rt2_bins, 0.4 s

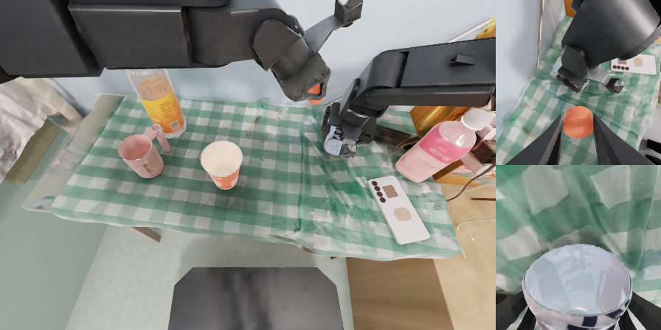R 573 -215 50, 9 0 -100, 31 95 3, 70. L 536 -96 248, 21 -62 -75, -95 -30 -1, 32. Base. Camera 220 23 521, 50 0 -87, 0 -100 0

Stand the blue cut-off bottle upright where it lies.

0 135 128 143 173 107 96 91 129 126 124 125 127 128 190 128 128 128
